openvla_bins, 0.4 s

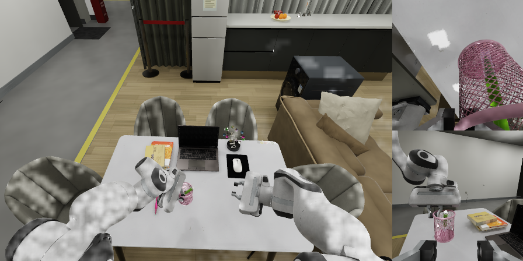R 182 272 902, -92 -9 38, 34 -69 64, 38. L -68 329 953, 60 68 43, 29 -68 67, 8. Camera 1135, 0 -70 -71

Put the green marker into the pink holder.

135 128 127 128 128 128 126 128 128 128 128 128 128 0
